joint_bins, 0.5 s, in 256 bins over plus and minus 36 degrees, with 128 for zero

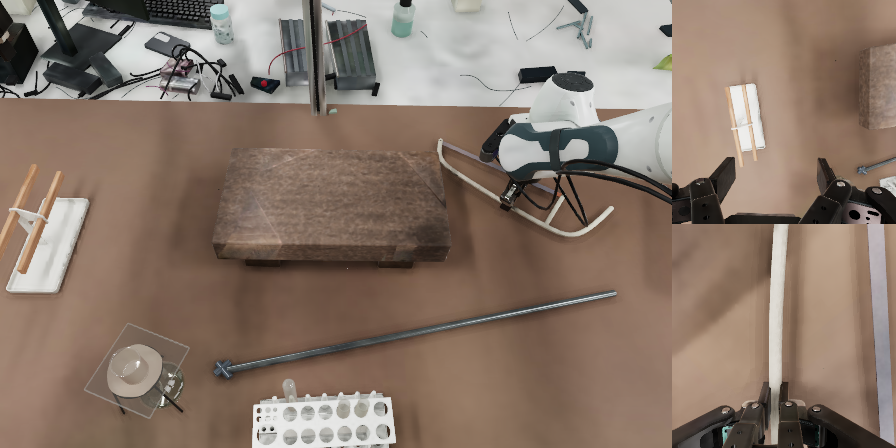R joints 5 39 3 -99 -1 138 -45, 659 -445 26, -1 0 -100, 79 -62 -1, 12. L joints 5 7 -9 -82 -4 88 3, 580 471 471, -2 -9 -100, -12 -99 9, 75. Camera -11 -29 932, 55 -2 -83, 1 -100 2

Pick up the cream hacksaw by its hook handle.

127 89 130 135 132 81 128 0 126 131 122 115 85 143 117 109
